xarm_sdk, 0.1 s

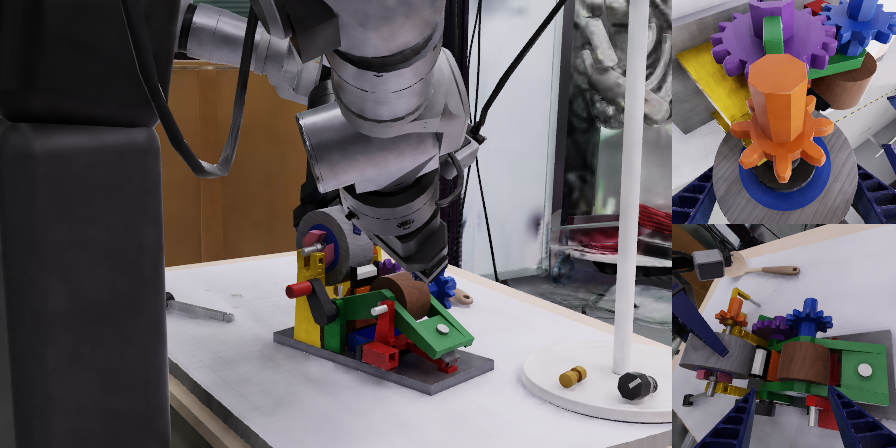R 268 -66 142, 52 69 -50, 41 -72 -56, 58. L 273 77 122, -33 -62 -71, 22 -78 58, 90. Camera -261 -909 385, 47 86 -21, 88 -48 0
right.set_servo_cartesian([268.1, -66.0, 142.4, -131.8, -41.2, -6.9])
right.set_gripper_position(476)
left.set_servo_cartesian([272.6, 76.8, 122.5, 140.7, 23.1, -2.2])
left.set_gripper_position(739)

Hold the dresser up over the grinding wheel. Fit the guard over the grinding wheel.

right.set_gripper_position(477)
left.set_servo_cartesian([272.4, 76.4, 119.4, 140.7, 23.0, -2.2])
left.set_gripper_position(409)
